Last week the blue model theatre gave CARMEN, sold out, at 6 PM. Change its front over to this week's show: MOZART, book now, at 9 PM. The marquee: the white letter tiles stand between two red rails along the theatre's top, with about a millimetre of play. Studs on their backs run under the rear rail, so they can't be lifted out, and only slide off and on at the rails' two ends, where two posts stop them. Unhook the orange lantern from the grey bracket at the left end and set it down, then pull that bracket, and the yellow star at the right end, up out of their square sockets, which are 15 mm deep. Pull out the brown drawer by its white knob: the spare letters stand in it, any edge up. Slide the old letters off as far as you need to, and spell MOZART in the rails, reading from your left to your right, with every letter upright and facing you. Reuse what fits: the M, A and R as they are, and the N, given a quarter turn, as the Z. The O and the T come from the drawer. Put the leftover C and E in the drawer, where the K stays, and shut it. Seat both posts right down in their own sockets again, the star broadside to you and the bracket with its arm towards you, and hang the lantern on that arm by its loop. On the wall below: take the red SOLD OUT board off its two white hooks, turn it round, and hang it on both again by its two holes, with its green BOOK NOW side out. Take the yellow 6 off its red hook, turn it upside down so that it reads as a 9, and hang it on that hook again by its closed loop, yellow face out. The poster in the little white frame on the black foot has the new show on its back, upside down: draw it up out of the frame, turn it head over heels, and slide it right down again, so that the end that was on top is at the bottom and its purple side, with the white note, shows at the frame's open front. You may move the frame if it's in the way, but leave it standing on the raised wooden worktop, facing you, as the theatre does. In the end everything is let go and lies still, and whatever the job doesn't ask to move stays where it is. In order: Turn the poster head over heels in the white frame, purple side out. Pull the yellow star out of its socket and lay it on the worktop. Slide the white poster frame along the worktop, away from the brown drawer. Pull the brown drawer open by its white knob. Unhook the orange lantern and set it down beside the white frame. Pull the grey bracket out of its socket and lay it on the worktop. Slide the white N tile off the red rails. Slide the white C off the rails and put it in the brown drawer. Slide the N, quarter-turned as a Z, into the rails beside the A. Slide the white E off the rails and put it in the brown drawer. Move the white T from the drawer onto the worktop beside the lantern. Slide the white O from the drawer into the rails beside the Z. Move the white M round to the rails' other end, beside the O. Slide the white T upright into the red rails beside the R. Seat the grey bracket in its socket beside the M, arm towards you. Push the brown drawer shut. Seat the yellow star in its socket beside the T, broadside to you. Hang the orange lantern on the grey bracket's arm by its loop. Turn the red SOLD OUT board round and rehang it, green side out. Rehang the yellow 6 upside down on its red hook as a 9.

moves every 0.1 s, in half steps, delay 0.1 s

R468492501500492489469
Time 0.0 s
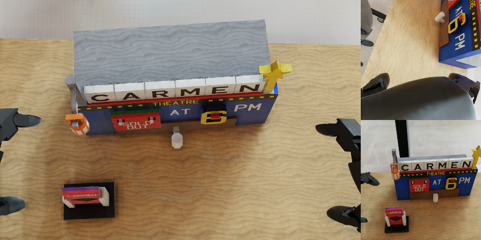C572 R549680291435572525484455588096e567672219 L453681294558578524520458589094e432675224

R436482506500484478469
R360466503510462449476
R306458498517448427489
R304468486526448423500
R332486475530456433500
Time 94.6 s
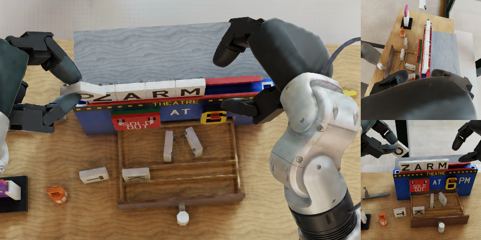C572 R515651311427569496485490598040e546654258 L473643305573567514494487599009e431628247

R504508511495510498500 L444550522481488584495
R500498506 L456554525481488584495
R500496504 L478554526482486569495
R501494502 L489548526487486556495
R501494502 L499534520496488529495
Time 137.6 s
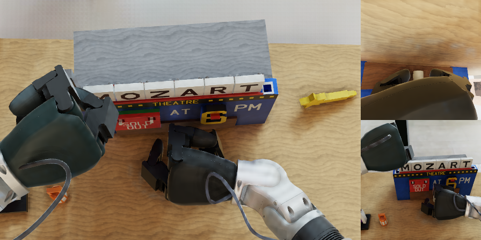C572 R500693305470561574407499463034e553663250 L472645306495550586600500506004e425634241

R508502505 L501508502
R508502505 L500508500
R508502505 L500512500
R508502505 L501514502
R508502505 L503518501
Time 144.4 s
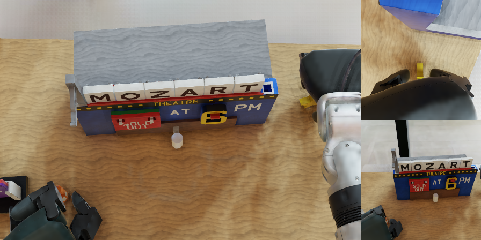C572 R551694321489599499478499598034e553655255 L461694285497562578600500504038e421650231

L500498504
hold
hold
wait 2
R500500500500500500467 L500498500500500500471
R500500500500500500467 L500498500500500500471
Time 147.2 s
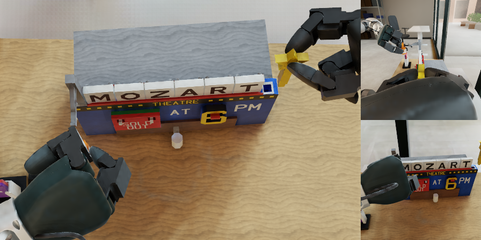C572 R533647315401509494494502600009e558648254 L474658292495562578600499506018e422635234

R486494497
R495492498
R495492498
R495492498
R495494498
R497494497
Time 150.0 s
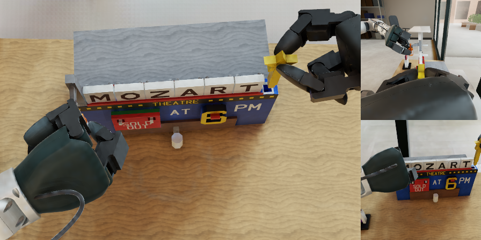C572 R530647315401509493493501600009e558649254 L473659299495562578600499506018e424637239

L498514501
L498514501
L497512499
L497512499
L497512499
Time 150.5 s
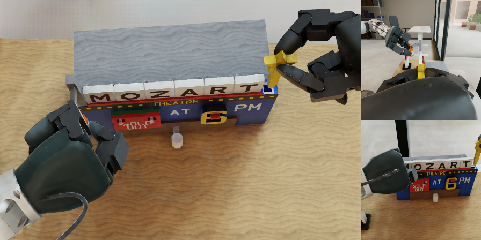C572 R530647315401509493493501600009e558650254 L473659300496560580600498506018e424638239

L500500500500500500500
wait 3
R499504498503500501495
R497508499
R497512497
R497514499
R499514498
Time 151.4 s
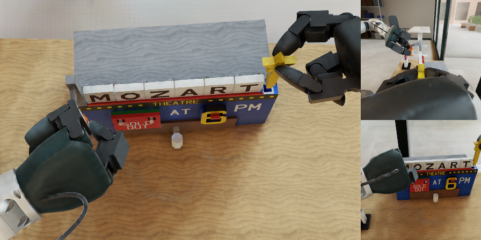C572 R530648315401508494494500600009e558650254 L473659300496560580600498506018e424638239

R500514500
R502518499
R502520499
R502518499
R502516499
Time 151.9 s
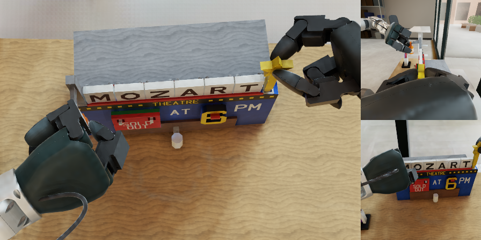C572 R530650314401508493493500600009e558652253 L473659300496560580600498506018e424638239

R502518499
R502518499
R502518499
R502520499
R502518499
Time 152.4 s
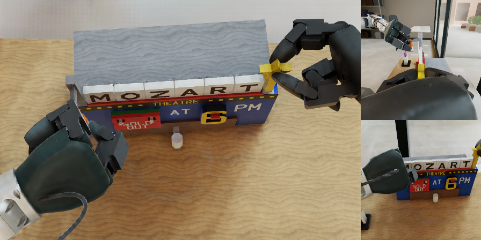C572 R530653315401508493493499600009e558653253 L473659300496560580600498506018e424638239

R500512500
R500512500
R500512500
R502512499
R502512499
R501512497
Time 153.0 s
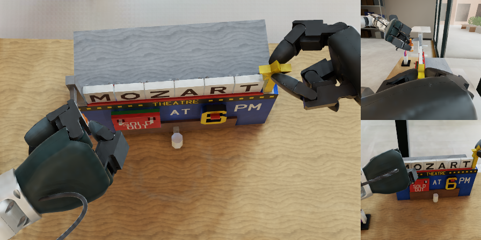C572 R530653315401508493493498600009e558654253 L473659300496560580600498506018e424638239

R501510497
R500510500
R500500500500500500495
hold
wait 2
R500500500500500500540 L500500500500500500525
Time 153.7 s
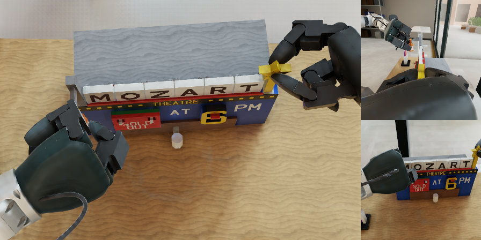C572 R530653315401508493493498600009e558654253 L473659300496560580600498506018e424638239

R500502500500500500540 L500500500500500500525
R529498502500500500540 L503484480500500500519
R558492506502500499540 L505464457502500499513
R568484504507498495540 L503452441504504499509
R560480500512498491533 L501450437505506496507
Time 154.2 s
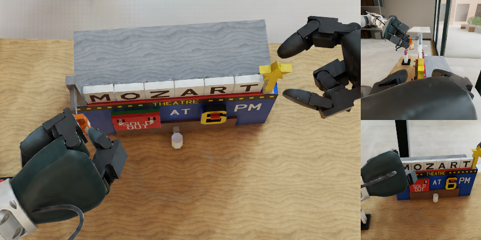C572 R535654315400508494494499600045e559653253 L472657296494561579600500507032e423635235

R521474492524494478523 L466478457506504498506
R486468486535490467516 L435504476506502498505
R453462478550486453511 L428518491504500500505
R439462476558486443508 L441518497
R429468472564484437506 L471508498
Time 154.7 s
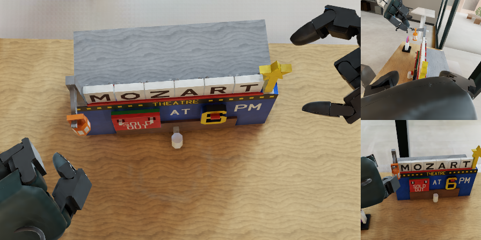C572 R536649313405530492486480597068e561651251 L462655288495559581600500506034e420629223

R422476470567484435505 L485504501
R414492467573482429505 L496500501
R405502466579480422505 L496500501
R408518467579480422500
R412530472576482426500
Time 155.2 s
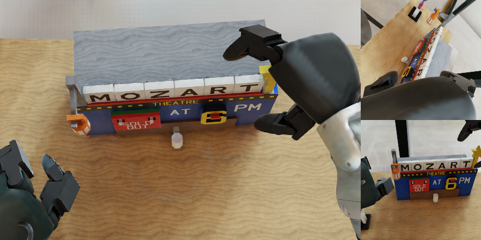C572 R518648306433574508454450574070e563653249 L460656288496558581600500506035e420629222

R422536476571482434500
R428542481568482437500
R436546484565482441500
R439550487565482441500
R445556491566480442500
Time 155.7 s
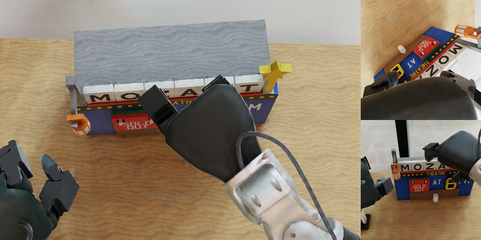C572 R502657301466586537423452541070e560655250 L459656288495558581600500506035e420629222

R448558494566478442500
R456564498566476444500
R461566500566474444500
R471564503564476450500
R476564505561476453500
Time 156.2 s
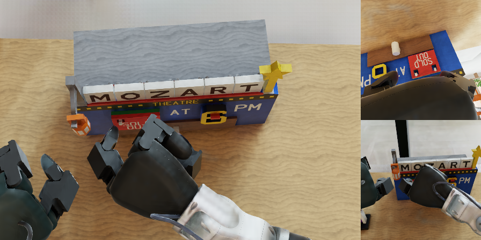C572 R490673298490567573402481504070e553659253 L459656288495558581600500506035e420629222

R490540506542484469500
R498518507524492484500
R504502505509498496500
R502496506
R501494504
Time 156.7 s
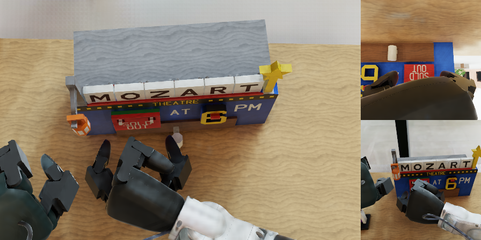C572 R488680299493551586400499492070e551662253 L459656288495558581600500506035e420629222

R502494506
R502494506
R501494504
R501494502
R501498502
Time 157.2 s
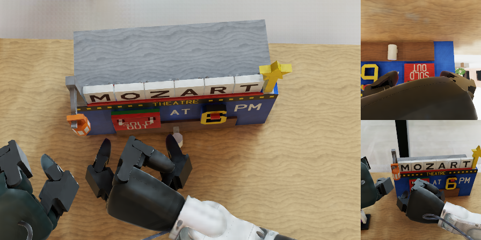C572 R488680299493550586400499492070e551662253 L459656288495558581600500506035e420629222

hold
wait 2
R497508514
R496516527
R499520537
R502520538
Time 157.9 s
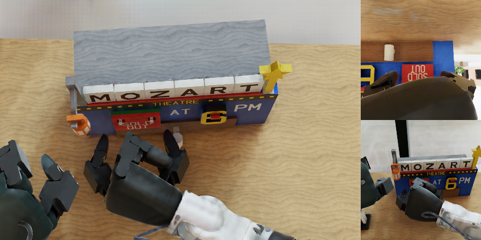C572 R487681301492549587400498491070e549662253 L459656288495558581600500506035e420629222

R502512527
R501504515e490492508
R502498506e497490508
hold
hold
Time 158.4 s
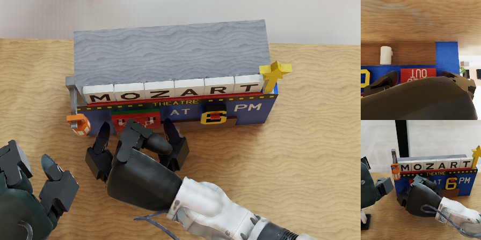C572 R487683305492549587400498492070e546662254 L459656288495558581600500506035e420629222

hold
hold
R500500500502500499479
R500500500502500499479
R500500500502500499484
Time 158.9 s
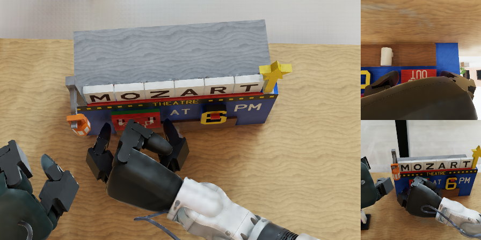C572 R487683305492550586400498492064e546662254 L459656288495558581600500506035e420629222

R500500500500500500494
R500500500500500500495
R500500500500500500495
R498500501500500500505
hold
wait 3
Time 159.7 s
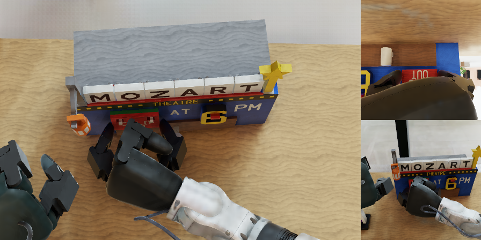C572 R487683305493550587400498493060e546662254 L459656288495558581600500506035e420629222

R500494500 L510492503491500488540
R500486500 L520484503481502479540
R501488491 L538466505464508462534
R502492484 L549454505453512450521
R504496460 L562438506437522430514
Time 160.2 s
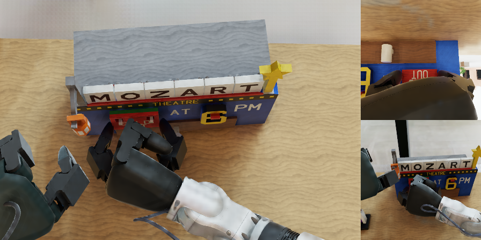C572 R487682305493550587400499492059e548661254 L463653289505568573599487505064e421629225

R504500438 L569426506427528417510
R506472431486490514500e540478493 L564422505429532416507
R508444437474482527500e551460493 L553426503438532423506
R516406447452470547500 L542430503447532430505
R515382449436460561500 L536434503453532433505
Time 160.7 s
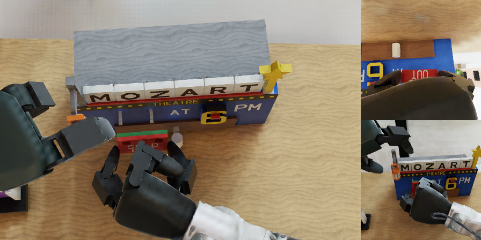C572 R490675295484556581401489488059e555656252 L477640291557577528579440506071e424633239

R516376459435458564500 L532438505455532434505
R513388461438458561500 L528438506457534433500
R513400467442460557500 L524440508459536432500
R518402474444462556500 L520442507461536432500
R518406480444464556500 L516446509465536432500
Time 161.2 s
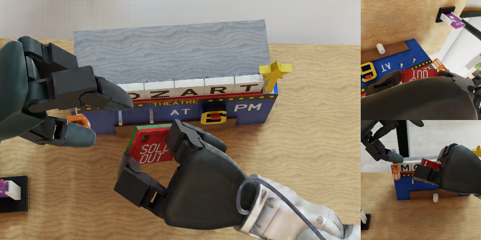C572 R495653287440568542421443478059e566644248 L484631293588545487546413518072e432640250

R521410483445464558500 L514448508470536434500
R521414488447464557500 L507452506478532444500
R525418493447464557500 L502460506485526455500
R522422496450464558500 L499470503492518469500
R521428498450464558500e477526519 L498478501498512477500
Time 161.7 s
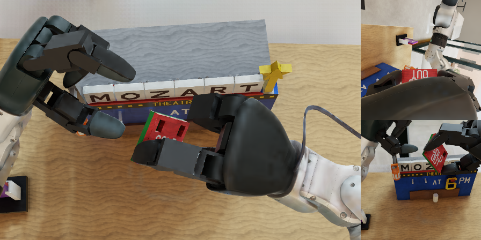C572 R498636284411546497455411491059e566642249 L488625295592502461516407532072e442647258

R518436502451462557500e470532522 L497482497502506489500
R519440504454460559500 L500486496503504492500
R518448508458460557500 L502488493
R516458509457460555500 L502488493
R513472510465468543500 L502488493
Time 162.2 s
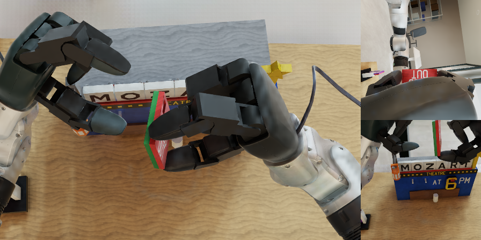C572 R499624284408500460492402517059e558648254 L487624296591496459511406533072e445649259

R511482511474474533500 L502490495
R507490508485484523500 L502492495
R507494506489488517500 L501494497
R506498504495494508500
R506500504
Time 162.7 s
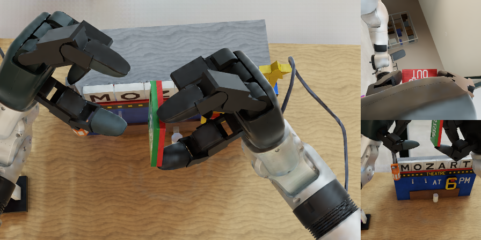C572 R500620285419475448508406532059e552652257 L487622295590495458510406532072e445648259

R505500502
R504500500
hold
R504500500
hold
hold
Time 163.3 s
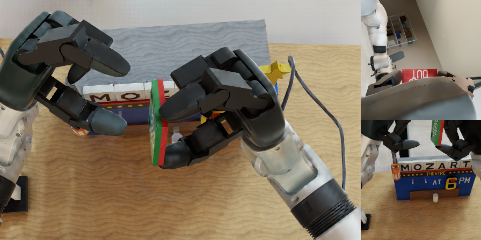C572 R500620285419474447509406532059e551653257 L487622295590495457510406532072e445648259

hold
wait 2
L516500492
L530500484500498500500
L544504476
L549506477
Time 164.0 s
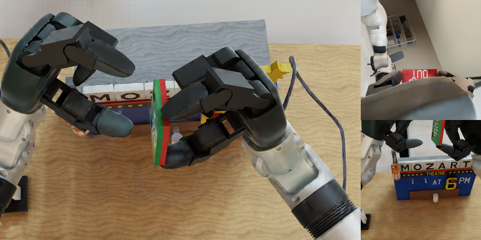C572 R500620285419474447509406533059e551653257 L489621294591493459507406532072e444648259

L533504485
L516504492
L505506496
L501504497
L502504499
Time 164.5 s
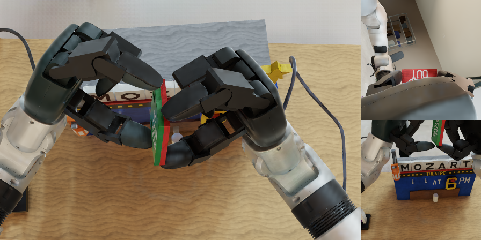C572 R500620285419474447509406533059e551653257 L495621292591494458508406532072e444647258

L500504500
L502504499
hold
hold
hold
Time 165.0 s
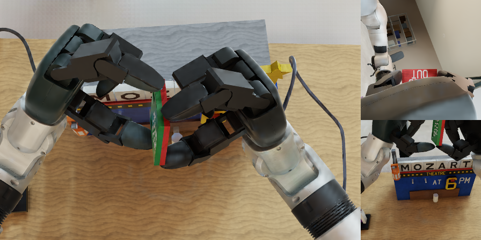C572 R500620285419474447509406533059e551653257 L495621291591495458509406532072e444647258

hold
L500502500499500498478
L498500501499500498478
L498500501499500498484
L500500500500500500493
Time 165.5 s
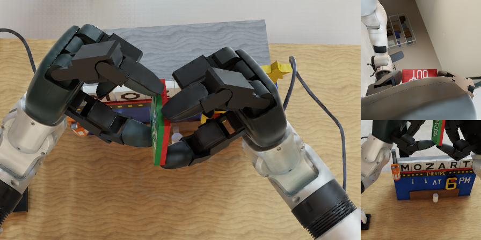C572 R500620285419474447509406533059e551653257 L495622291591495458509406532060e444647258

L500500500500500500495
L500500500500500500495
R498500501499502498520 L500500500500500500495
R498500501499502498520 L500500500500500500505
R521508515499500498514
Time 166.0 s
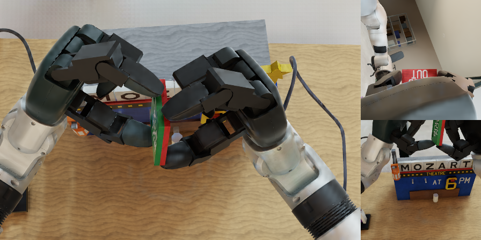C572 R501620285419473448510406533062e551653256 L495622291591495458509406532060e444647258

R541516529500498500510
R559516537503508497507
R560514535508518488506
R554518522520538464505 L499508498507494508500
R546522514531552447505 L499518496514488518500
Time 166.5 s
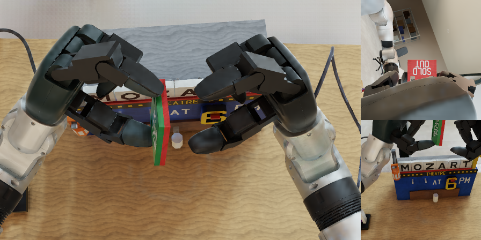C572 R509624291414481452505405530069e553652256 L495622292591495459509406532060e443647258

R539534506541558433500 L500534494524480536500
R530540501544552431500 L503548490531476546500
R530544501543548434500 L505564490542470559500
R532542500545542438500 L505576490550466569500
R532542500545538440500 L503588490559464576500
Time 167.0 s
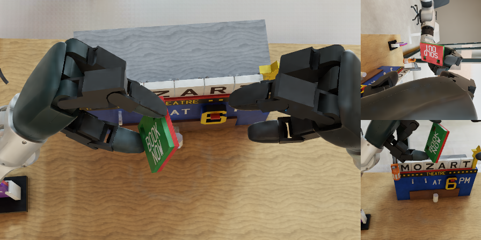C572 R519630292405529488470405509070e566644249 L494629290594524475529406518060e438644255

R535544502546536441500 L502592493564466576500
R539544502548534441500e531492452 L503588497561470569500
R540544504549532443500e528494451 L502578499558472561500
R543538505553530443500 L499570503556474556500
R547534505557528442500 L494570507555474554500
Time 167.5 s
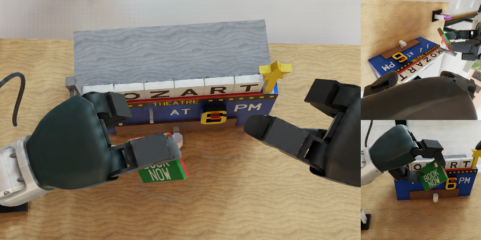C572 R528643292433568530427432493070e574640237 L494649288564574521576436492060e430639248

R548538507557526442500 L494568511555472549500e491522488
R550538508557524442500 L491568514557472549500e495530493
R551532510557520442500 L490558519563470546500
R554528511558518443500 L491548521567470545500
R546520512550514453500 L489554521562468543500
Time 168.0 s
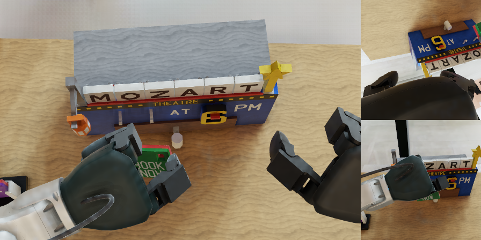C572 R539654293474571565404474490070e578637227 L492665290527575560596473491060e428643246

R538514511541510463500 L486548525561466541500
R527506509529506474500 L487536527550472530500
R522504507519504482500 L487526528539476523500
R515500505512502491500 L489516532521486511500
R510500503505502496500 L492512535508496503500
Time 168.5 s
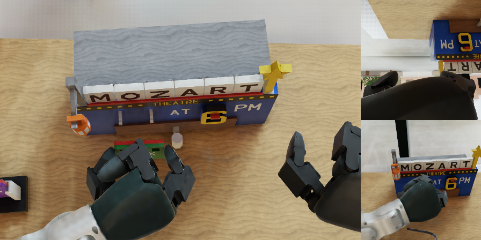C572 R545657294492558581400498492070e579636224 L490674295496552585600499506060e432652249

R507500502 L492506524
R507500502 L498504511
R507500502
R507500502 L501496502
R504498500 L501496502
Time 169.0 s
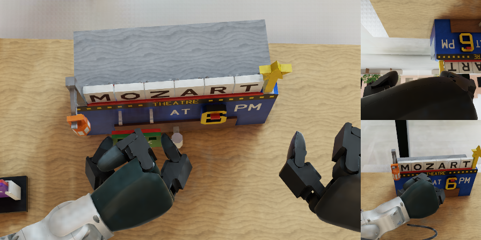C572 R545657294492557582400499492070e579636224 L489676299494550586600500507060e433653249

R503498501 L503496501
hold
hold
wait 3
L498498505504500499500
L497496508507500497500
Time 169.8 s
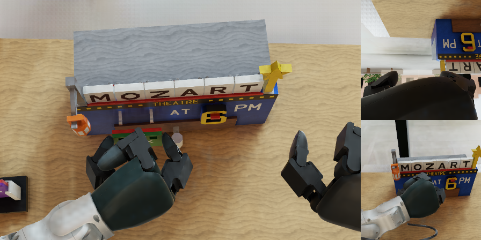C572 R546657295493557582400499492070e579636223 L490675299495550586600499506060e433653250

L496496512507500497500
L497500514
L498502511
L499500513
L499500515
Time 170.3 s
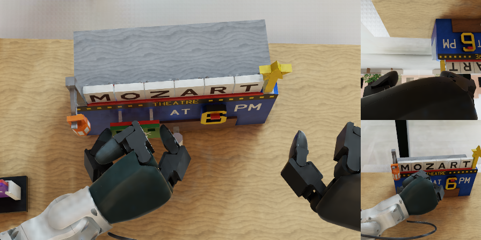C572 R546657295493557582400499492070e579636223 L489675301495547588600498507060e434653250

L500500511
L498502511
L499500513
L499500513
L498506507
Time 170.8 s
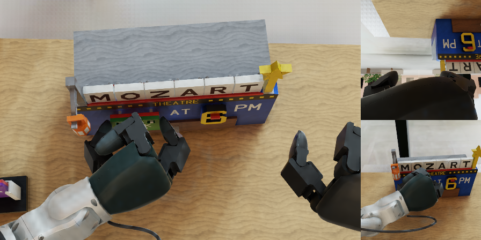C572 R546657295493557582400499492070e579636223 L489675304495547588600498507060e435653251

L499512503
L500514500
L500510500
L499508498
L499506498
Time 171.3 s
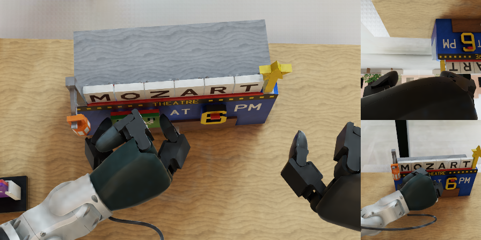C572 R546657295493557582400499492070e579636223 L489676305495548588600497507060e435654251

L499506498
L499506498
L501506497
L501504497
L499504498
L499504498
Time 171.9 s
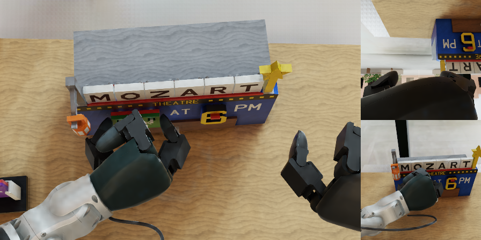C572 R546657295493557582400499492070e579636223 L489676305495547588600497507060e435654251

L499504498
L499504498
L499504498
L499504498
L499504498
L499504498
L499504498
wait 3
L499502498498500501521
L500502500498500501521
L500490478500500500515
L503462464505500496510
L514454452504502494507
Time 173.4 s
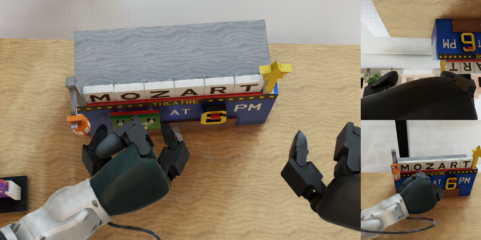C572 R546657295493557582400499492070e579636223 L488678304494550586600500507068e435654250

L524456452500504496506
L564464482499502496505
L596470510499502496505
L620480533497500499505
L614486546496494501505
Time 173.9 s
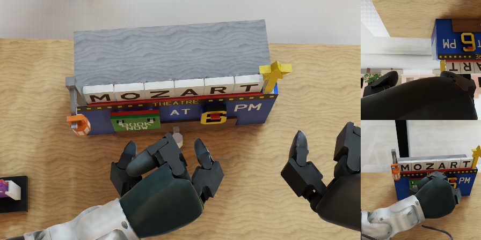C572 R546657295493557582400499492070e579636223 L501672297498552585600498503071e439653254

L578488534499492503500
L537488522500492500500
L505486513502494499500
L507482506
L505482507
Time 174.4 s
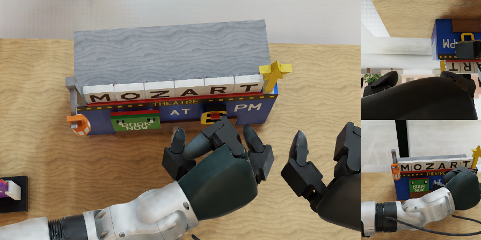C572 R546657295493557582400499492070e579636223 L514673301494554584600501506072e453654260

L504482505
L504482505
L504482505
L503486503
L503492501
